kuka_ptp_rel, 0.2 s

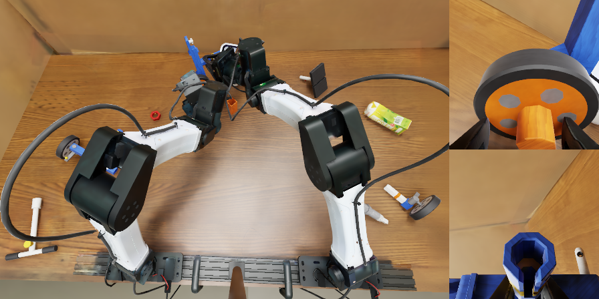R joints 25 133 97 18 -26 85, 558 97 181, 58 77 -26, -18 -19 -96, 20. L joints -26 113 62 13 -39 -41, 486 126 120, 83 28 -48, 43 -87 24, 49. Camera 42 6 748, 38 5 -92, 2 -100 -5

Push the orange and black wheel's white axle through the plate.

R: PTP_REL {A1 0.07, A2 0.12, A3 0.16, A4 -0.02, A5 0.11, A6 0.02}
R: GRIP(0.0)
L: PTP_REL {A1 -1.06, A2 -1.95, A3 -0.92, A4 -1.56, A5 -0.84, A6 -0.96}
L: GRIP(49.3)
